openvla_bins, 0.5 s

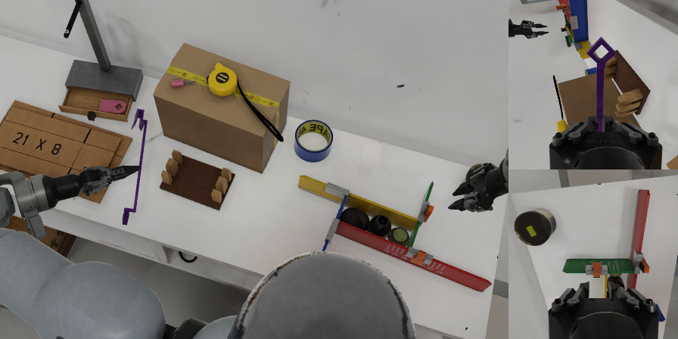R 404 62 1236, -30 30 91, -41 82 -40, 29. L -256 0 1315, 89 -24 38, -31 29 91, 10. Camera 1300, 0 -44 -90

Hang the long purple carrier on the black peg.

128 128 128 128 128 128 75 123 120 129 112 130 106 7
